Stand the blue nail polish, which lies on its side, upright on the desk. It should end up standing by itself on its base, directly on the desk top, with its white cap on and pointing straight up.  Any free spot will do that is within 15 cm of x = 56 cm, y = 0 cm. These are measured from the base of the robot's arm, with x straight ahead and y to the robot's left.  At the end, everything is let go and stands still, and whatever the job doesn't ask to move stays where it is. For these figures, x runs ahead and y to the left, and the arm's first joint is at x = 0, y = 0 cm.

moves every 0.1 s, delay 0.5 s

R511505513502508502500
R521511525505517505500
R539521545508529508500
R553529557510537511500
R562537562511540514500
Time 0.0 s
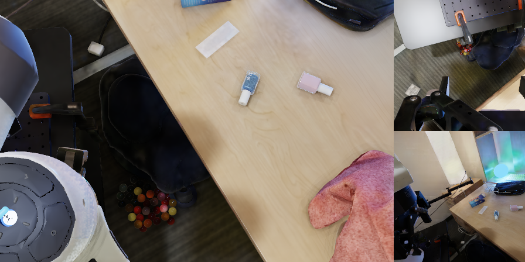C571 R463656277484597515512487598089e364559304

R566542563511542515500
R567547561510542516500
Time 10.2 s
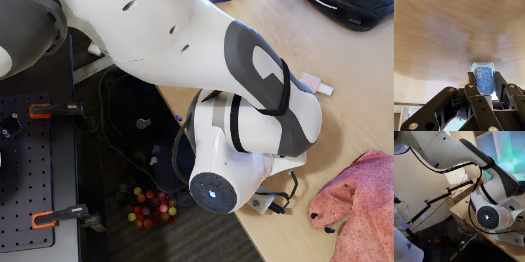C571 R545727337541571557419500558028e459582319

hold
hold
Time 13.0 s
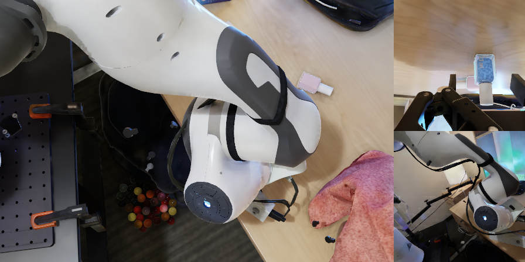C571 R545720332543570558419502558075e455578316

R487488498501500504500
R490495499501501504500
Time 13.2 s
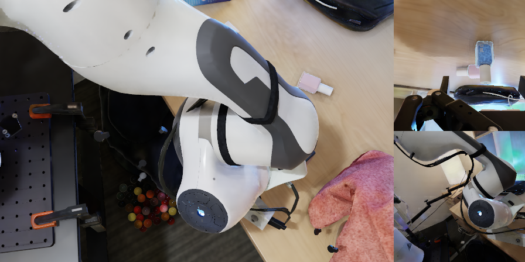C571 R543711327543570557419503558088e450572313

R492497499500501504500
R493497499500501504500
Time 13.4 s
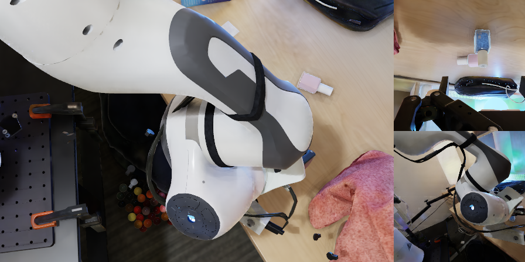C571 R541703325544569557419503558089e444567312

R495496499500501504500
R496496499500501503500
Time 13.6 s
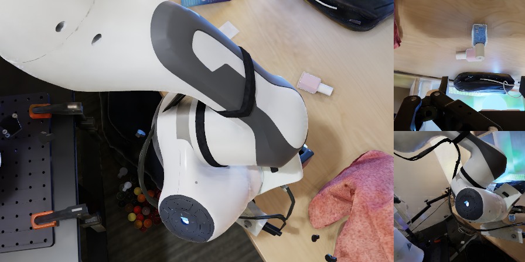C571 R539700324544569558418503558089e441565311

R497496499
R498498500
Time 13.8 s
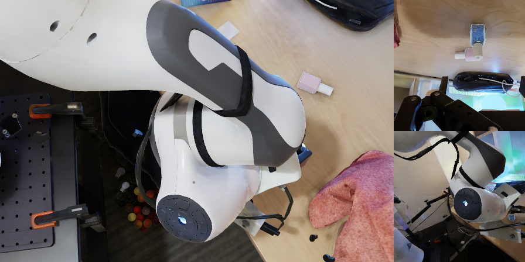C571 R538700324544569558418503558089e440564311

hold
hold
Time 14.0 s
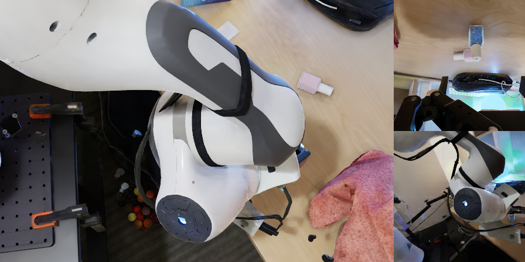C571 R538700324543569558418502558089e440564311

hold
hold
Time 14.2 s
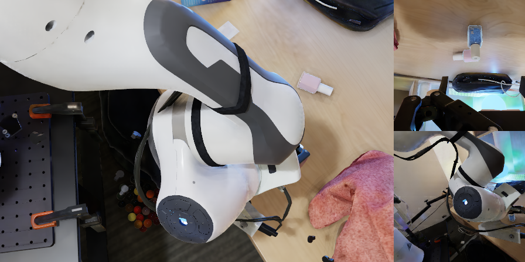C571 R537699324542570558419501558089e439564311

hold
hold
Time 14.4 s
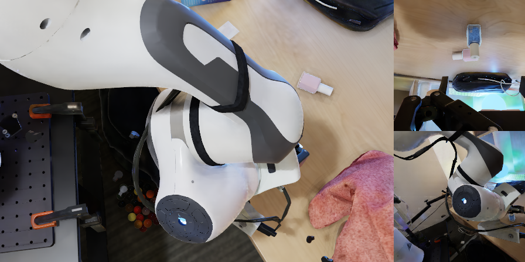C571 R537698324542570558419500558089e439564311

hold
hold
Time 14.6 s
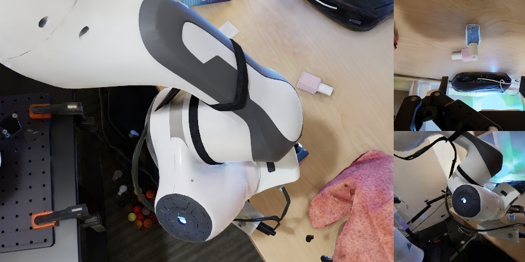C571 R537698324542570558419500558089e438563311

hold
hold
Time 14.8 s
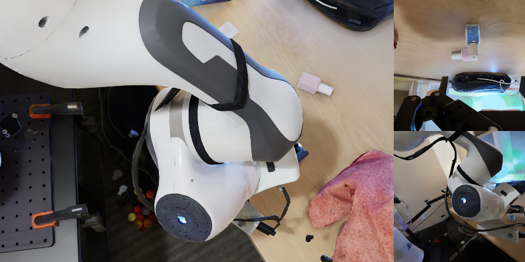C571 R537698324542570558419500558089e438563311

hold
hold
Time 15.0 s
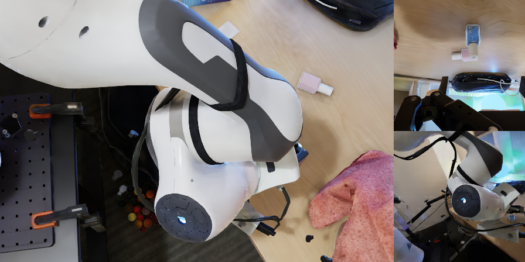C571 R537698324542570558419500559089e438563311

hold
hold
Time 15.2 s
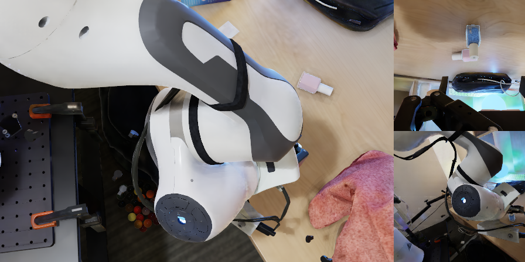C571 R537698324542570558419500559089e438563311

hold
hold
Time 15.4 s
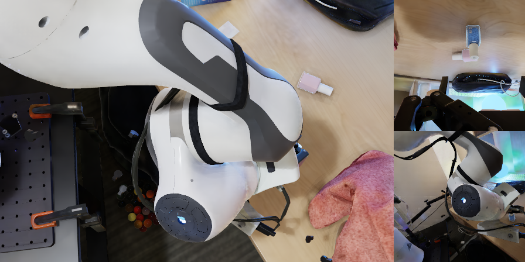C571 R537698324542570558419500559089e438563311

hold
hold
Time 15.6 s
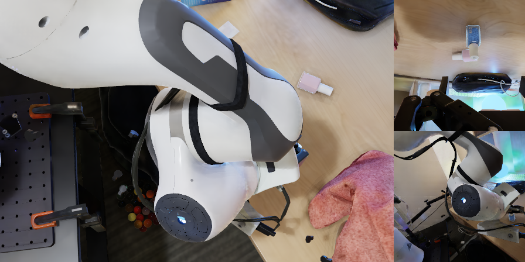C571 R537698324542570558419500559089e438563311

hold
hold
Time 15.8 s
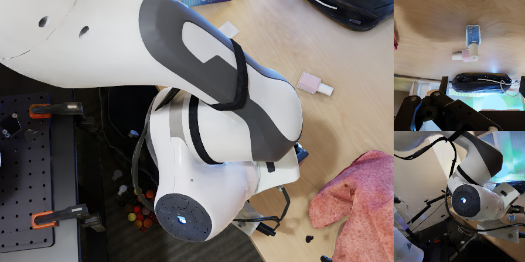C571 R537698324542570558419500559089e438563311

done
